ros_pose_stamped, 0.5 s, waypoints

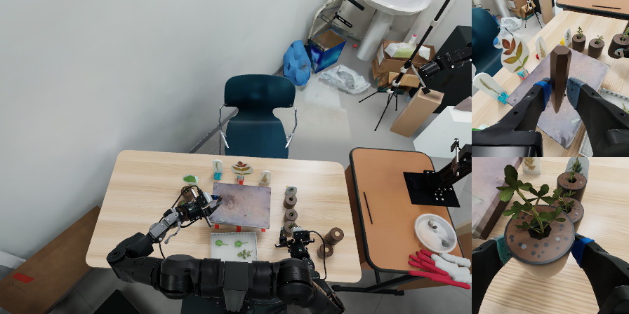R 276 -233 86, 89 17 -41, 19 -98 -1, 58. L 317 74 261, 54 -76 -36, -84 -53 -13, 17. Camera -124 15 1309, 52 0 -85, 4 -100 2
right_pose: {position: {x: 0.2758, y: -0.2332, z: 0.0862}, orientation: {x: -0.837, y: -0.077, z: -0.539, w: 0.054}}
right_gripper: {position: 0.0576}
left_pose: {position: {x: 0.3173, y: 0.0738, z: 0.2607}, orientation: {x: 0.704, y: -0.427, z: 0.521, w: 0.226}}
left_gripper: {position: 0.0173}

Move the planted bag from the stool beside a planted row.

right_pose: {position: {x: 0.2743, y: -0.2469, z: 0.0459}, orientation: {x: -0.840, y: -0.062, z: -0.538, w: 0.041}}
right_gripper: {position: 0.0442}
left_pose: {position: {x: 0.3172, y: 0.0735, z: 0.2605}, orientation: {x: 0.704, y: -0.427, z: 0.521, w: 0.226}}
left_gripper: {position: 0.0000}
